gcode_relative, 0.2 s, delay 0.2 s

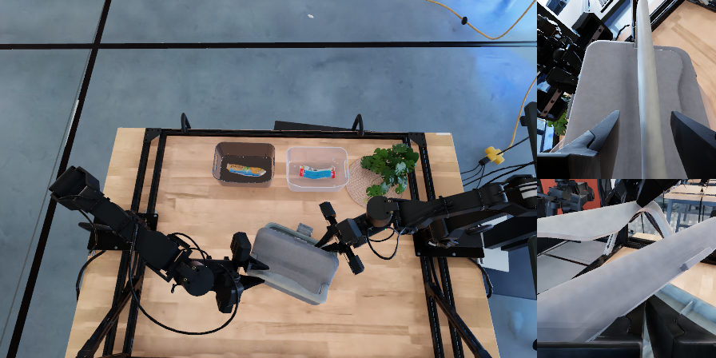R -87 -66 222, -40 89 -21, 91 41 1, 0. L -148 62 249, 4 -90 -43, -71 28 -65, 33. Camera -253 37 1066, 39 2 -92, 2 -100 -1

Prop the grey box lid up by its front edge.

T2 G91 G1 X-3.1 Y8.2 Z9.3 A-1.7 B7.5 C-0.7 S46.3
